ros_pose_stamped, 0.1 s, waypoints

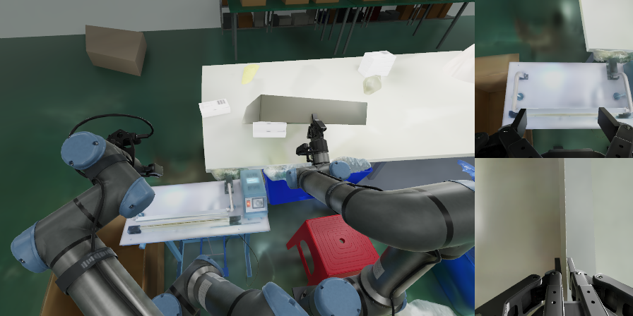R 657 -362 348, 87 -2 50, -50 -12 86, 10. L 369 317 374, 47 0 -88, 2 -100 1, 87. Camera -96 35 940, 67 -4 -74, -8 -100 -2
right_pose: {position: {x: 0.6573, y: -0.3620, z: 0.3479}, orientation: {x: 0.378, y: 0.326, z: 0.646, w: 0.577}}
right_gripper: {position: 0.0096}
left_pose: {position: {x: 0.3693, y: 0.3166, z: 0.3741}, orientation: {x: 0.970, y: 0.012, z: 0.243, w: 0.004}}
left_gripper: {position: 0.0871}

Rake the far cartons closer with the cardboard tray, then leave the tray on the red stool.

right_pose: {position: {x: 0.6404, y: -0.3596, z: 0.3510}, orientation: {x: 0.375, y: 0.315, z: 0.644, w: 0.588}}
right_gripper: {position: 0.0000}
